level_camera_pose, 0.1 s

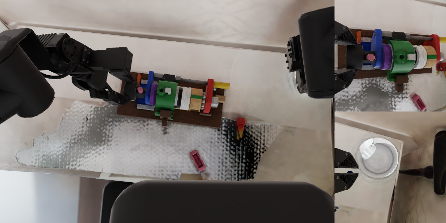R 328 777 228, 27 96 2, 9 -1 -100, 10. L -99 788 221, 46 88 -6, -13 0 -99, 44. Camera 855, 0 98 21, 100 0 0
R582694307527596502509499400010 L475697305546588494487500401044

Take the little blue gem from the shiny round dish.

R576694304527596500501499400000 L475697305546588494487500401000
